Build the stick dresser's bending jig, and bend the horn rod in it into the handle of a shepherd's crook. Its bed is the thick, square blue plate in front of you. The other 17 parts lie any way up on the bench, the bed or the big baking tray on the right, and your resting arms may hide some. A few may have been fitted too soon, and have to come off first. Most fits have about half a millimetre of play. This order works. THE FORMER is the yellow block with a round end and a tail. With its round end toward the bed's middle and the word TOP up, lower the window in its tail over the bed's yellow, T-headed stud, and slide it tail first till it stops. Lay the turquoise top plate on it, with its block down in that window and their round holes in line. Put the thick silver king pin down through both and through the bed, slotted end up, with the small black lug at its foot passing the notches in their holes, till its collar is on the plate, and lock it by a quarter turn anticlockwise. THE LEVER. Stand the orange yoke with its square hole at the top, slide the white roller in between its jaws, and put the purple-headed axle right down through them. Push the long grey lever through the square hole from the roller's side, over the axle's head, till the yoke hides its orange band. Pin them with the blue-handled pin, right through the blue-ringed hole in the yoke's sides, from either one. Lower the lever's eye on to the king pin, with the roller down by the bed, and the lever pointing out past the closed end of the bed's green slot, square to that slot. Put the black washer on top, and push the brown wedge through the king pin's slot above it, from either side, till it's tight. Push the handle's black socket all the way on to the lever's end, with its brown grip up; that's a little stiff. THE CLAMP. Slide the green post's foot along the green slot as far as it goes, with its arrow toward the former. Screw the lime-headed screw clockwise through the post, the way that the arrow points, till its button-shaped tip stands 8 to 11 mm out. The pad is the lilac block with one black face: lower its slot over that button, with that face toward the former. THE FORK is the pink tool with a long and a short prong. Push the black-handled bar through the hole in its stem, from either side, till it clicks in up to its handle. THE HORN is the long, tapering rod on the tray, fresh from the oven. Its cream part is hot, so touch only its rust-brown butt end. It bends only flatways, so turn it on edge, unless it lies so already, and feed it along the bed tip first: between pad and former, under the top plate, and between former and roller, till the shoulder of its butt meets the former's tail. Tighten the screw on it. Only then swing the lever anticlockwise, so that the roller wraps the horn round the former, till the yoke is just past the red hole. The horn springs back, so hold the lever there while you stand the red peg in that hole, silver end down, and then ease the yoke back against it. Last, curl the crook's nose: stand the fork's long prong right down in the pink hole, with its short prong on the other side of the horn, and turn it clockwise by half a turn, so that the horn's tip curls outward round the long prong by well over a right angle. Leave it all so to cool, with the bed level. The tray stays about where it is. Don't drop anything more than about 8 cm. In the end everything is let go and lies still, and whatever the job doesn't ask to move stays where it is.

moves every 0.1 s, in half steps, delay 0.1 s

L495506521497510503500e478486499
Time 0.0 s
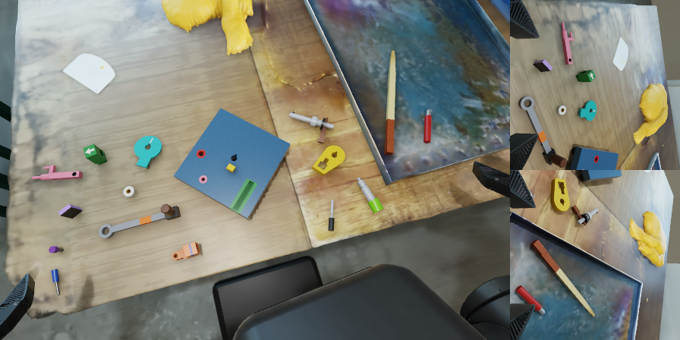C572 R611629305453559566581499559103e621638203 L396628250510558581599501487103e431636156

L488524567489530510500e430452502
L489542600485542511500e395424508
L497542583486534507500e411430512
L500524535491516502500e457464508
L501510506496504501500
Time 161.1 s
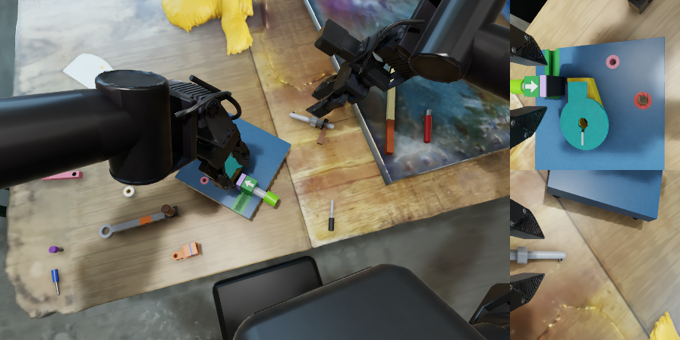C572 R536657345460591514535500594042e620585285 L492651295524596486549500587050e426545249

R502520500e500514498
R502560500502500499500e499540498
R501574494e499548498
R499548487e498530500
R496512493
R496498499
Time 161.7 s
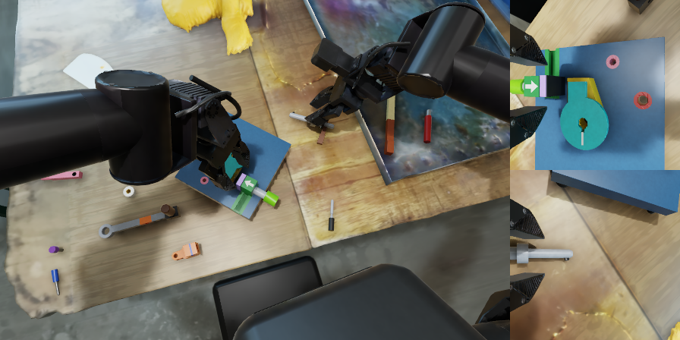C572 R537668345461591515535499594042e620590285 L492651295524596486549500587050e426545249

hold
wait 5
R498506501498500500500
R494512501
R494518501496500501500
R496520501
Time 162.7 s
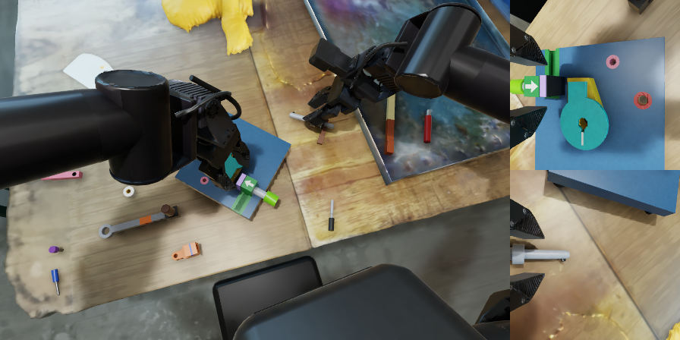C572 R535669345460591514534501594042e619591285 L492651295524596486549500587050e426545249

R500514502
R498512500496500499500
R498512501
R498512501
R498512501498502500500
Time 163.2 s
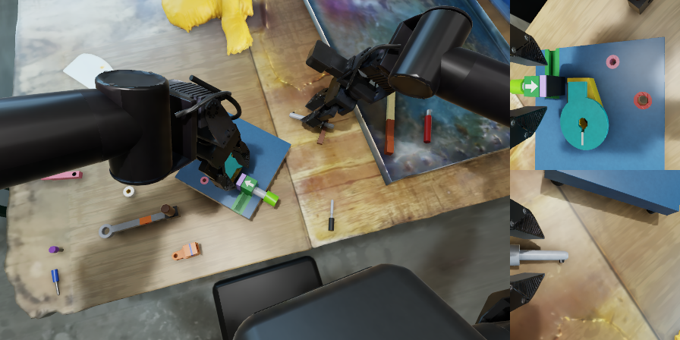C572 R535672345460591512534503594042e618592286 L492651295524596486549500587050e426545249

R498512501
R498512500496502501500
R498510500
R498510500
R499510498
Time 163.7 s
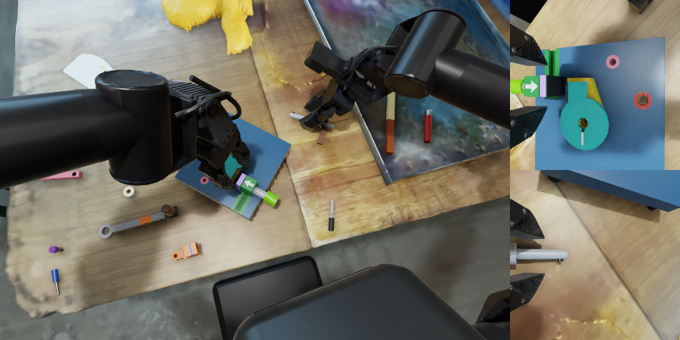C572 R534674345460591511535504593042e617593287 L492651295524596486549500587050e426545249

R498508500
R500508500
R500508500498500500500
R500508500
R500506500
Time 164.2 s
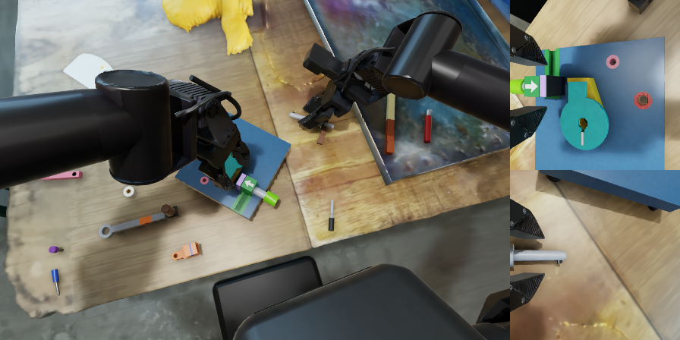C572 R534675345460591510535505593042e616593287 L492651295524596486549500587050e426545249

R500506500
R500508500498500500500
R500508502
R500508502
R500508500498502501500
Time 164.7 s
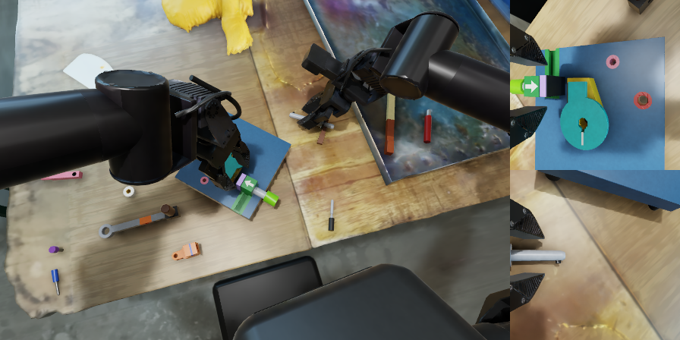C572 R533676346460591510535506593042e615594287 L492651295524596486549500587050e426545249

R500508500
R500506500
hold
hold
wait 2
R500502500500500500460
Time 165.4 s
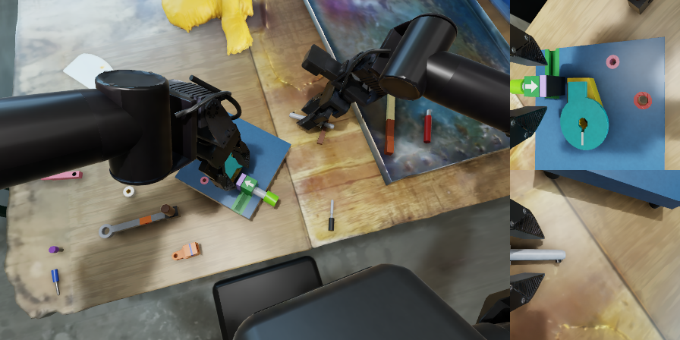C572 R533677346459591509536507593042e615594288 L492651295524596486549500587050e426545249

R500502500500500500460
R500502498498500500468
R501504496499500498487
R501504496499500498487
R503504497498500500487
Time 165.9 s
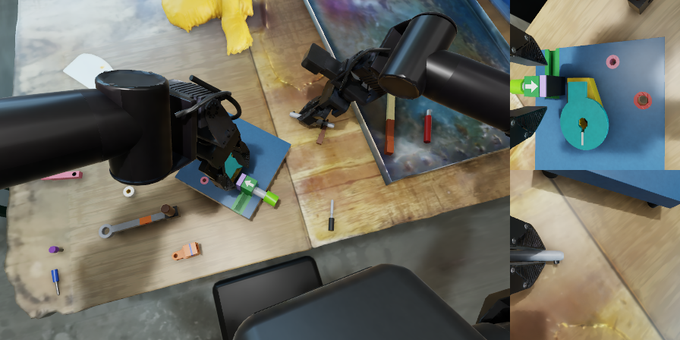C572 R533677346459591509536506593014e615594288 L492651295524596486549500587050e426545249

R503504497
R503504497
R503504497
R503504497
R503504497
R502504499
R502502499
R503502497
R503496497
R502488499
R500460500
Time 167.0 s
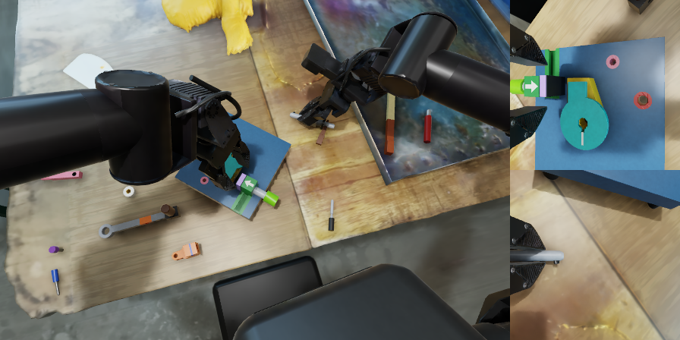C572 R533677345460591508536508593014e615593288 L492651295524596486549500587050e426545249

R497432503
R491414510
R493414511505498503490
R493414511
R493414511
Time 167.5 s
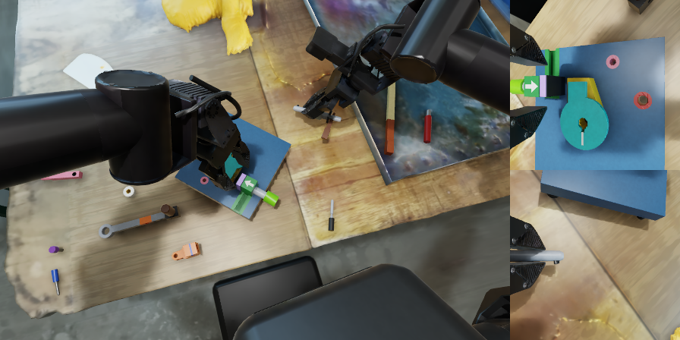C572 R534661344460591507536508593014e616588288 L492651295524596486549500587050e426545249

R493414511
R492414508
R492442508
R492470508
R495490503
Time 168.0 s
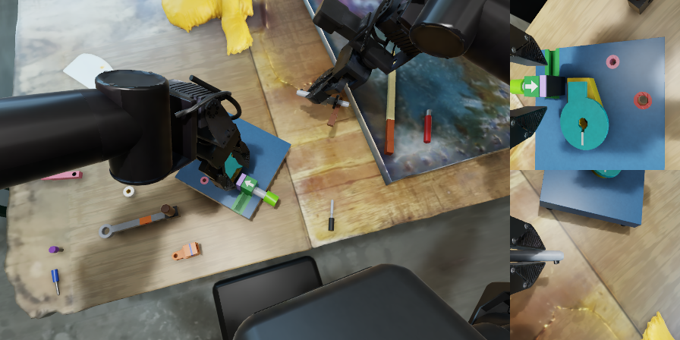C572 R534648345460591508536508593014e615582289 L492651295524596486549500587050e426545249

R495490503
R495490503
R497492503
R498494501
R498496501
hold
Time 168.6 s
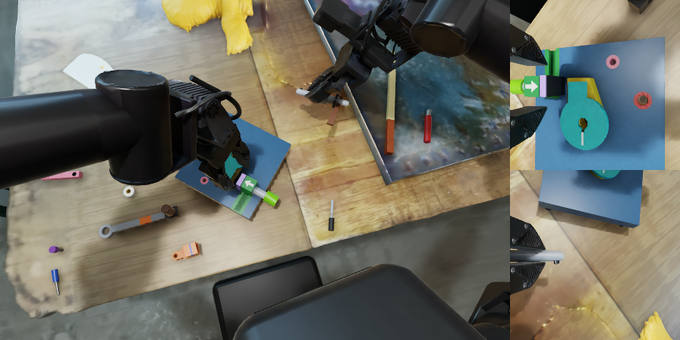C572 R533647345459591509535507593014e615582289 L492651295524596486549500587050e426545249

hold
hold
L488498507500494498500e491500494
L451490524503478497500e471498475
L399482544506458493500e443496446
L356474553509440488500e421498418
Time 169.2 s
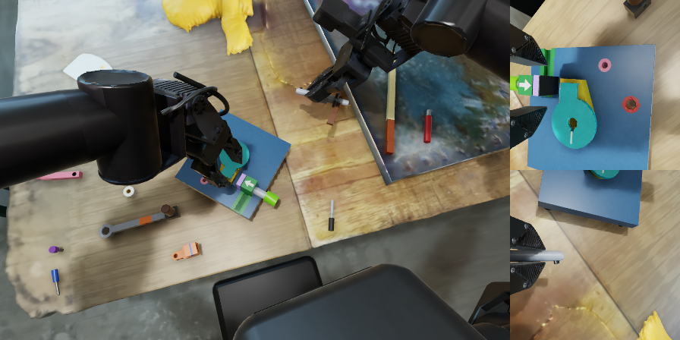C572 R533647345459591509535507593014e615582289 L483649299528595491536498593050e420546242

L326472550510426484500e409508397
L316476533509420478500e407524380
L322488514509420471500e413542373
L343502496506426466500e424556376
L374516485504434464500e440566387
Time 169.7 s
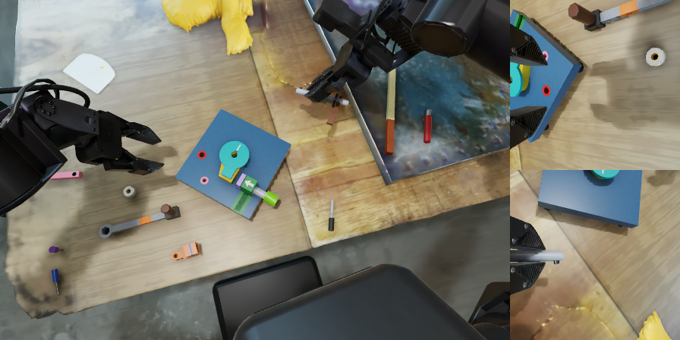C572 R533647345459591509535507593014e615582289 L441646305544587521470492595050e401552218

L408524481503444468500e456568406
L441524480502458474500e471558430
L470514489500476482500e485538458
L489506495500492492500e493518484
hold
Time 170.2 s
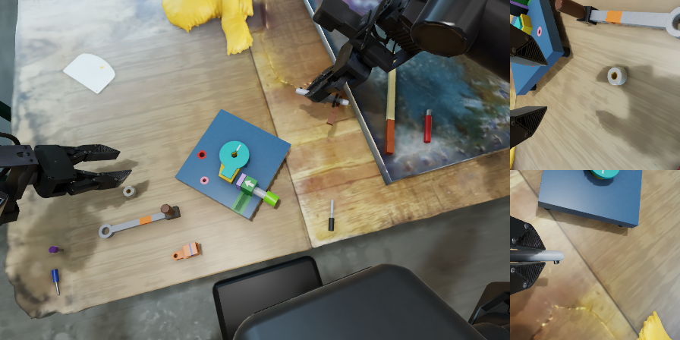C572 R533647345459591509535507593014e615582289 L427651302551578537442500581050e393563201

hold
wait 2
R493502496e498502501
R466504488496498507490e490510506
R432508474492496517490e484520509
R400510462490496524490e476532513
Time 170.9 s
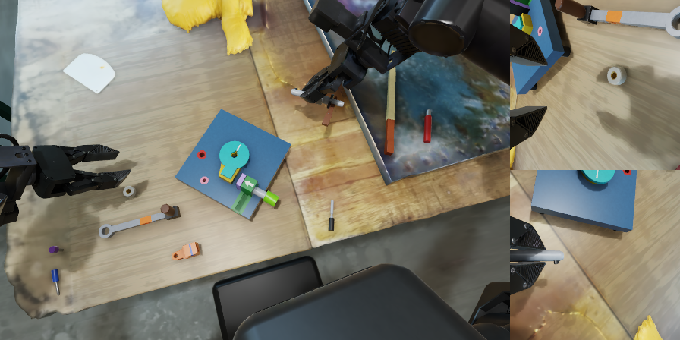C572 R526647343454588506534511594014e613584290 L427651302551578537442500581050e393564201

R376506451485498529490e470542516
R356496440479500536490e461550516
R345484435475504544490e460560511
R345472435469510546490e457570506
R354460441462516547490e454576502
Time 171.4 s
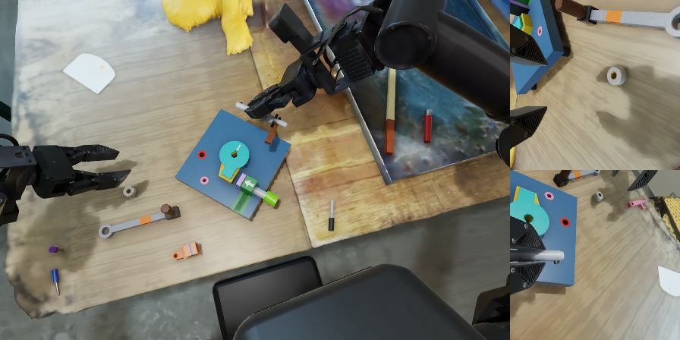C572 R489642329426567494528538588014e604596292 L427651302551578537442500581050e393564201

R367450453457522545490e454580495
R384448467449526542490e456582488
R405450484444528536490e455580481
R426458501441530531490e458578476
R448472512440528527490e464574471
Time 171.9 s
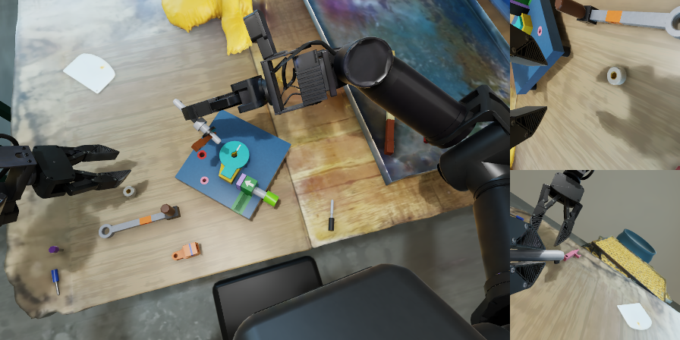C572 R461627323406533493524580554014e593614290 L427651302551578537442500581050e393564201

R463488516442526521490e468566468
R477500519447522514490e474556469
R486506515455516510490e478546472
R493508513465512508490e485534478
R496508507478508505490e491522484
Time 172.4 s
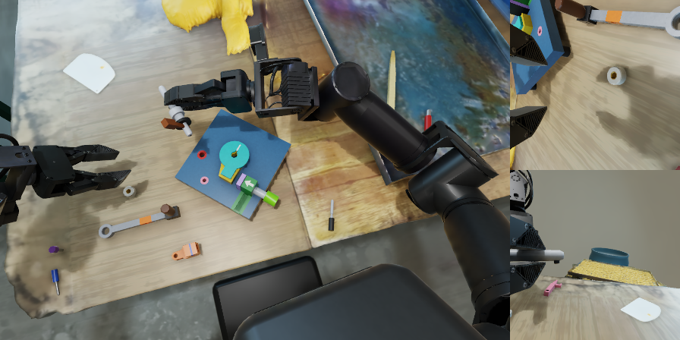C572 R455626328402519500519598511014e587627284 L427651302551578537442500581050e393564201

R498506501491502502490e497510493
R499502498
hold
hold
hold
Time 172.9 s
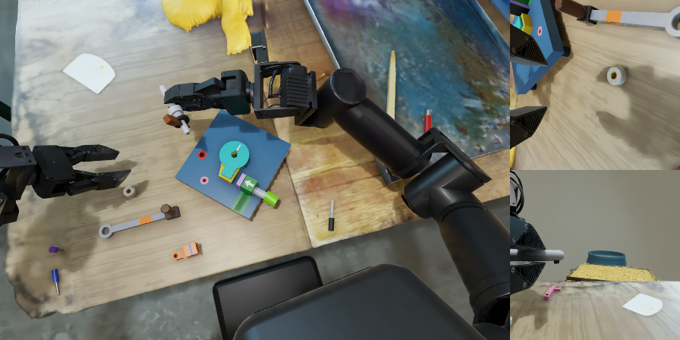C572 R455626328402518500518598507014e586629283 L427651302551578537442500581050e394560201

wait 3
L507476512507506506500e504486501
L528418537521526523500e517448508
L558344559541550546500e538400513
L587290557552568566500e564360500
L604280530553576580500e591344480
L603304497547574587500e610350458
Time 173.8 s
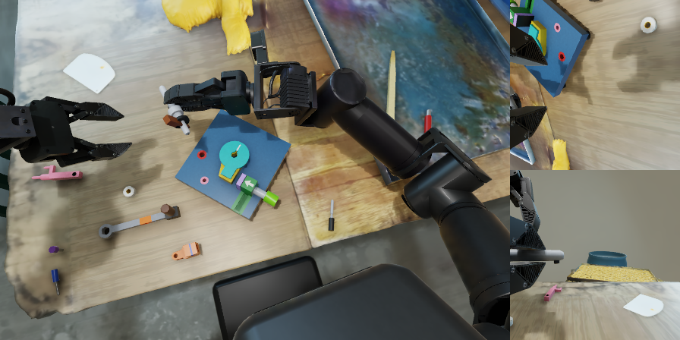C572 R455626328402518500518598507014e586629283 L442615312535583544492456590050e404542200

L587348471538564585500e616374441
L558396462527546570500e605408438
L532440470516526545500e573446453
L511474488508510520500e534478477
L503492497503502507500
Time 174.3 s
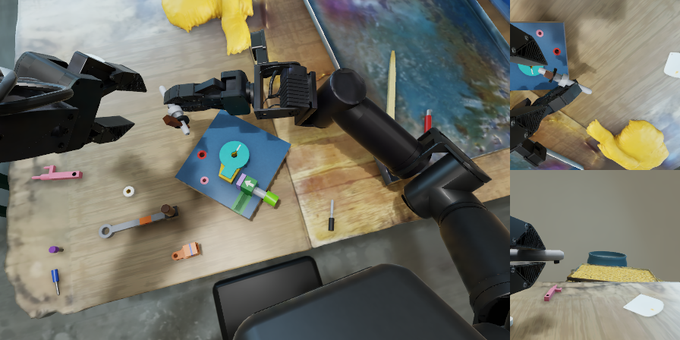C572 R454626328402518500518598507014e586629283 L455593306510584553546449573050e423520191

hold
hold
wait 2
L501518504501504504500e502498509
L506562512504514519500e505494532
L518612512507526532500e511492560
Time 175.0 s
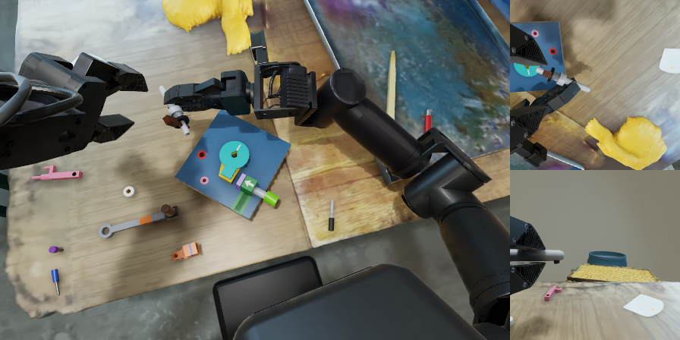C572 R454626328402518500518598507014e586629283 L455596308506583556553450569050e425519194

L545636500506540534500e515492575
L563628486504546526500e515496575
L554590482501534515500e510500554
L524544485497514505500e504502526
L507512496
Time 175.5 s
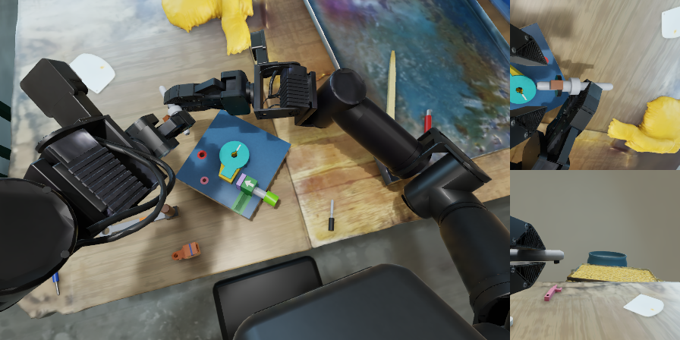C572 R454626328402518500518598507014e586629283 L465619307506581558578459548050e428518206

hold
hold
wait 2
L501508502500500500481
L505512505500500500481
L505512503498500500485
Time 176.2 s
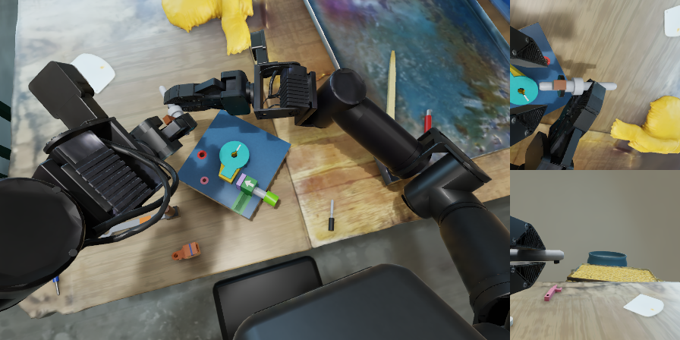C572 R454626328402518500518598507014e586629283 L466620308506581559578459547036e428518208

L505512503498500500494
L503512505
L503512505
L503510505
L501510504
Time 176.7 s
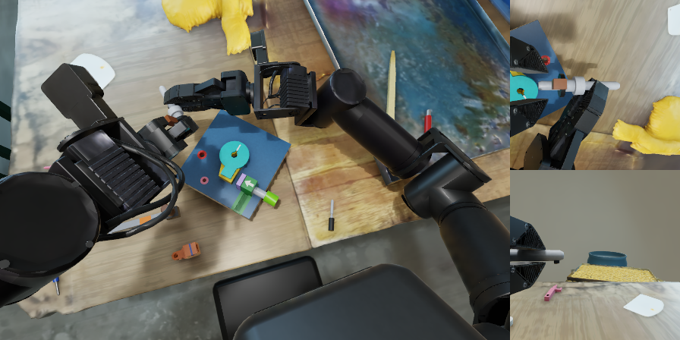C572 R454626328402518500518598507014e586629283 L467623309507581558578460547031e429518211

L501510504
L501508504
L501506506
L499506506
L499506504
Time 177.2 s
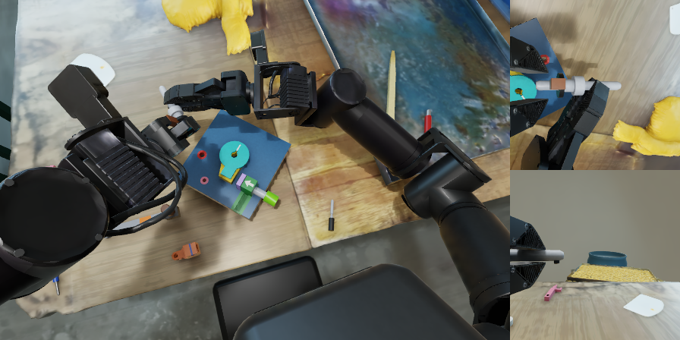C572 R454626328402518500518598507014e586629283 L467625310507581558578460548031e429519214

L499504504
L501504504
L501504504
L500504502
L500502502
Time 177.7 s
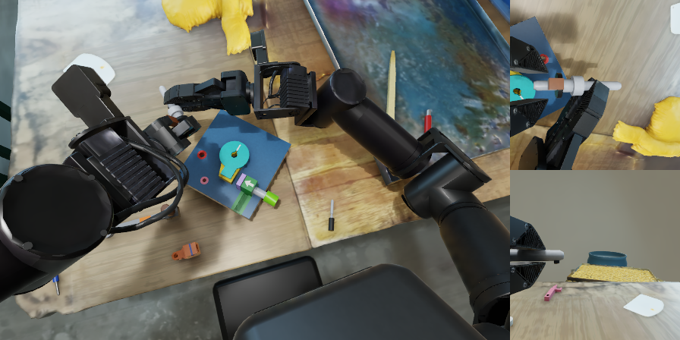C572 R454626328402518500518598507014e586629283 L467626310507581558578460548031e429519215

L499502504
L499504504
L499504504
L501504504e511496507
L501504504e511496507
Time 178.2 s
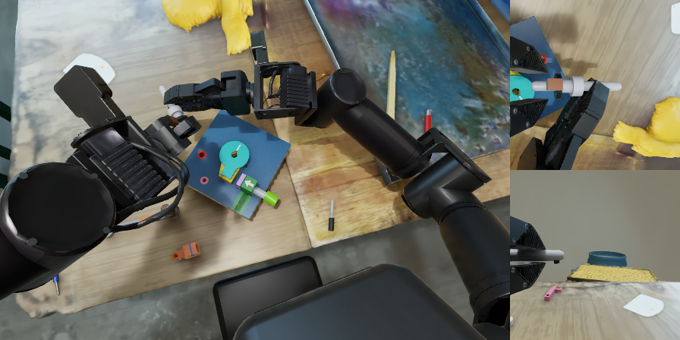C572 R454626328402518500518598507014e586629283 L468626311507581558578459547031e430519216

L497506503
L498504501
L498502501
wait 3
L496502499
L496504499498498501500
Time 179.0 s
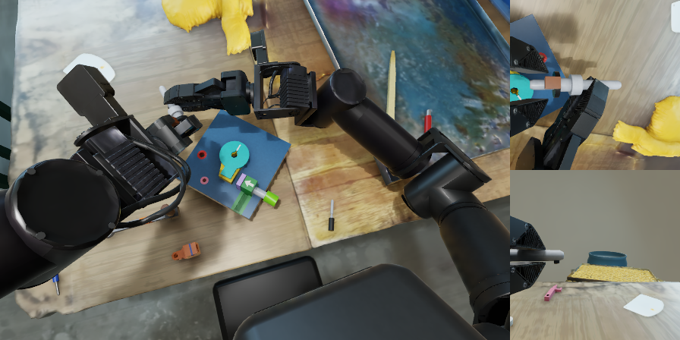C572 R454626328402518500518598507014e586629283 L467627312507581558578460548031e431519217

hold
hold
hold
hold
L502500499500500500469
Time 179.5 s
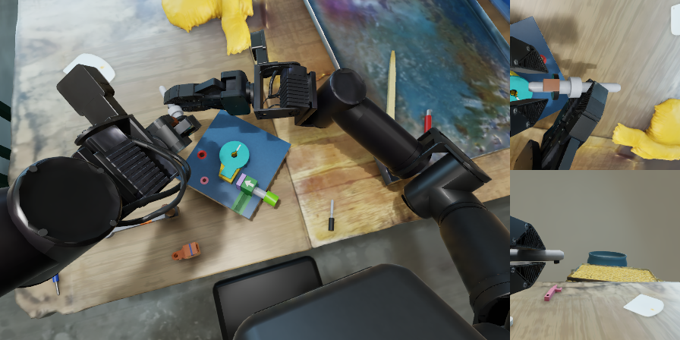C572 R454626328402518500518598507014e586629283 L467628312506582557578461549031e431519218

L500500500500500500469
L500500500500500500478
L500500500500500500488
L500500500500500500488
L500500500500500500488
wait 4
R500500500500500500522
R500500500500500500522
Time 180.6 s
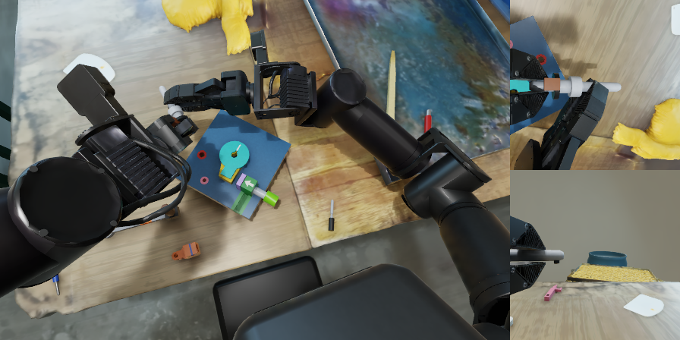C572 R454626328402518500518598507015e586629283 L467628312506582557578461549013e431519218

R500500500500500500519
R500500500500500500508
hold
hold
hold
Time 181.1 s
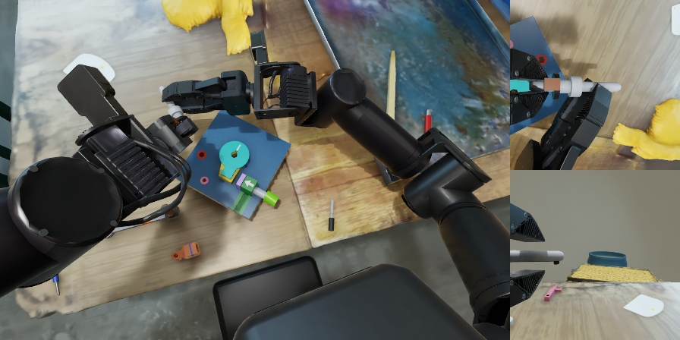C572 R454626328402518500518598507035e586629283 L467628312506582557578461549013e431519218

hold
R507500506
R510498511
R509498512
R509496512
R511498513
R512496517
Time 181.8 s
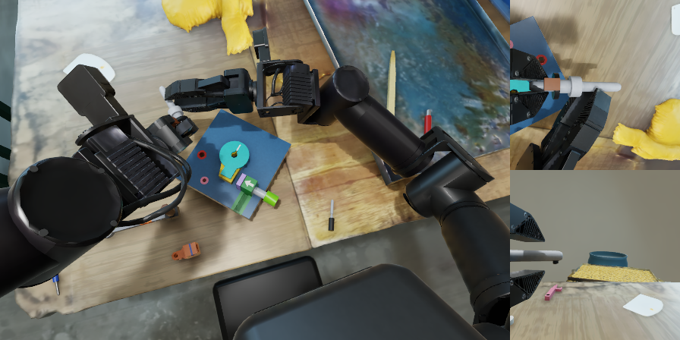C572 R456626329402518499518598507035e587628283 L467628312506582557578461549013e431519218

R511496515
R509496512
R508498510
R508498510
R506498510
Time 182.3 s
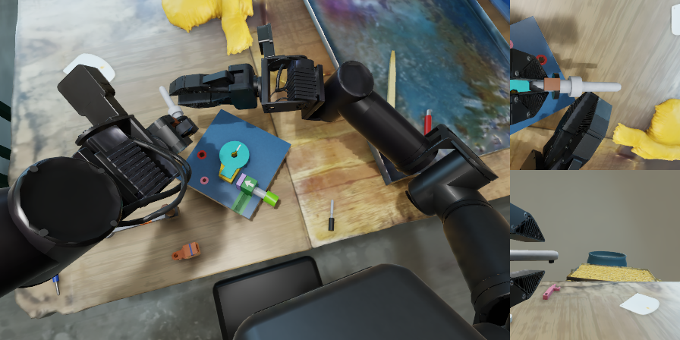C572 R458626331402518499518598507035e588627284 L467628312506582557578461549013e431519218

R507484512
R509472512
R508478510
R503490505
hold
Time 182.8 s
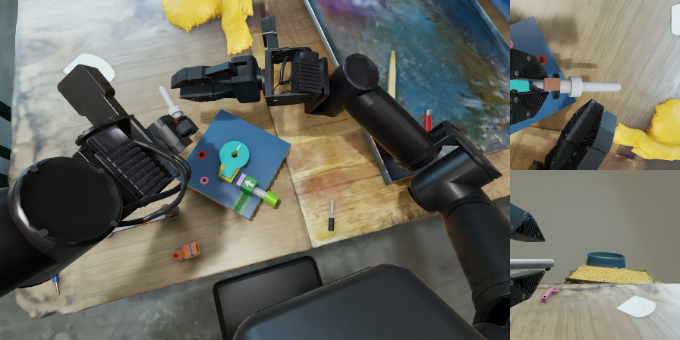C572 R460622333402518500518598507035e589625285 L467628312506582557578461549013e431519218

hold
R513502507502502500500e511498498
R546512521505504497500e536496494
R594530536510508494500e569490487
R638540544514510491500e600482476
R669548540517508488500e619470464
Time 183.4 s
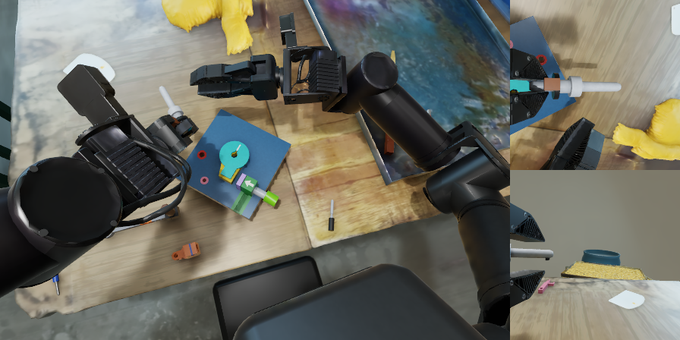C572 R476626338402520505521597513035e601622282 L467628312506582557578461549013e431519218

R689546528518508484500e628456454
R699544511520506478500e630440444
R695538490516502475500e621426438
R682530475513498472500e605416438
R660524465511496472500e586414440
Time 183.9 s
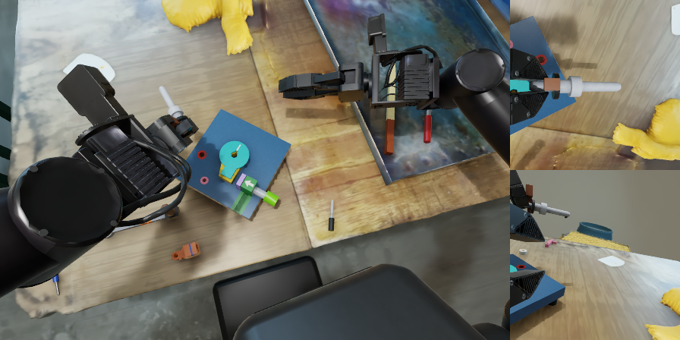C572 R523635338407536510538589527035e628609270 L467628312506582557578461549013e431519218

R632514463508496475500e564422447
R598510465503496480500e543438459
R561506477501498488500e524460475
R525504491e509484490
R505504497
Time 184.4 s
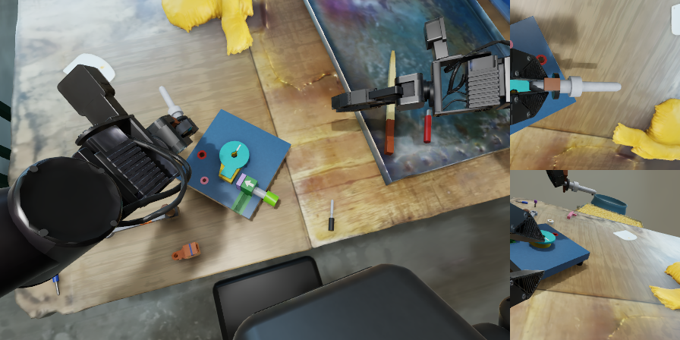C572 R544637332413548510548582531035e640595261 L467628312506582557578461549013e431519218

hold
hold
hold
L503502497499500496490e496502499
L514510491496498489490e491506502
L528518484491494477490e484512507
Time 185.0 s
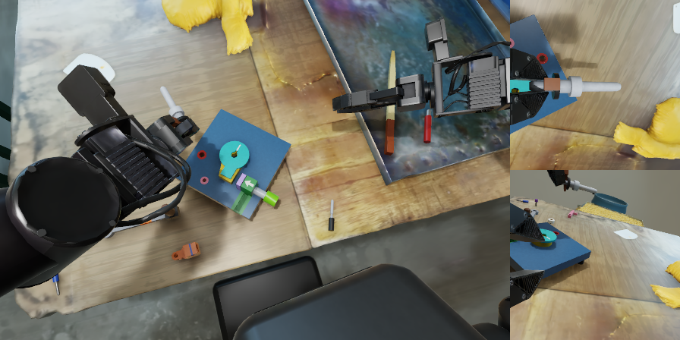C572 R544637332413548509549582531035e640595260 L468628311508582557576458549013e430520218

L549526476487490466490e477518511
L562526473487486458490e468524513
L573524468485484449490e463530516
L581518468483480443490e459536515
L582508474482474438490e455540516
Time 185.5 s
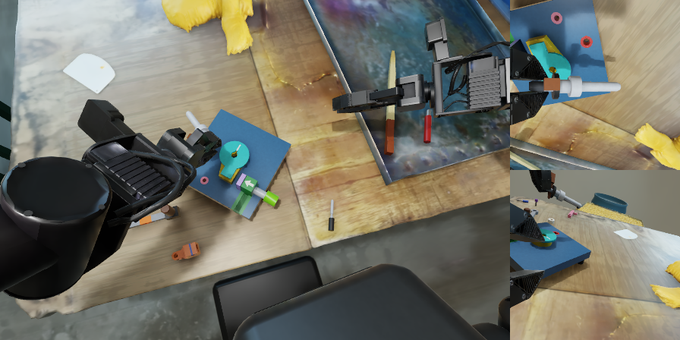C572 R544637332413548509549582531035e640595260 L484633305534580550547439564013e423525220

L581496480481470434490e454546514
L573486488479466431490e452550511
L560476500479460431490e453552509
L541472510478454435490e455554506
L523474518478452437490e456554504
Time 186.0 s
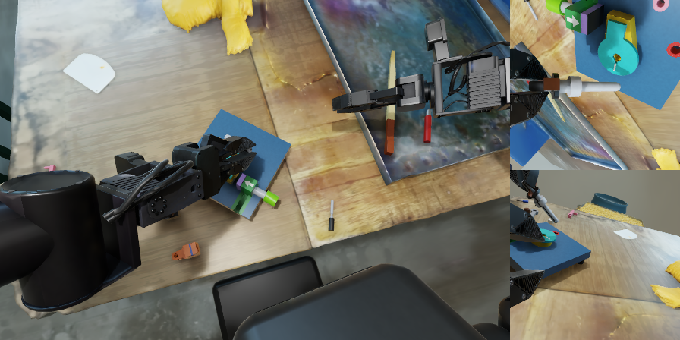C572 R544637332413548509549582531035e640595260 L500628304558560555483442580013e412537222

L507476524479450442490e459556501
L487486528477448447490e462554497
L478494526476450453490e466552496
L466504523475452459490e471548493
L462510520478456464490e475542492
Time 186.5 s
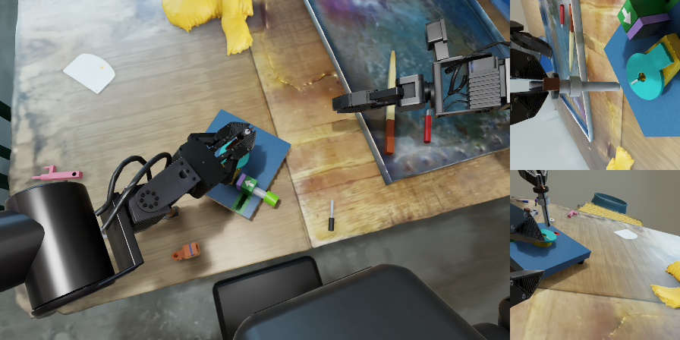C572 R544637332413548509549582531035e640595260 L496624311552547571429478566013e403549222

L464514514480460471490e479536493
L468518507481468477490e483530492
L477514503485478484490e487522493
L485508503492486490490e493514496
L496502501499496496490e496506499
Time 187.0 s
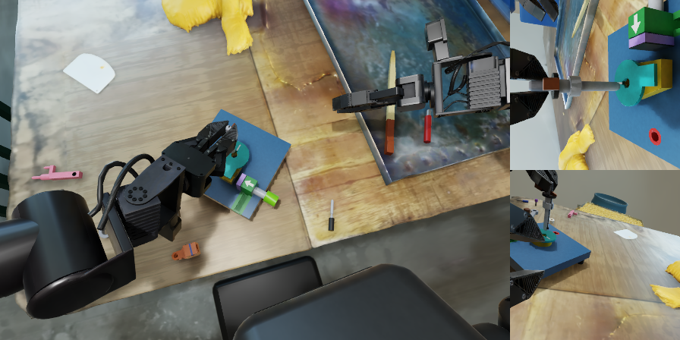C572 R544637332413548509549582531035e640595260 L488628314541549577412499547013e399555220

hold
hold
hold
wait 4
L502502499498498500490
L502504499
